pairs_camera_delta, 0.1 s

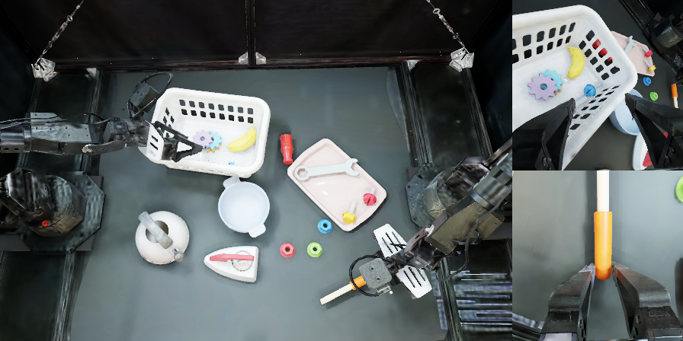R 271 227 891, -27 50 83, -46 -82 34, 19. L -144 -61 883, 80 -4 61, 57 38 -73, 61. Camera 942, -1 -39 -92

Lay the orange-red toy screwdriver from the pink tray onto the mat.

R: position x=+0 y=+10 z=+13 rotation rx=-0.5 ry=-0.7 rz=-0.6 grip=-19 | L: position x=+0 y=+0 z=+0
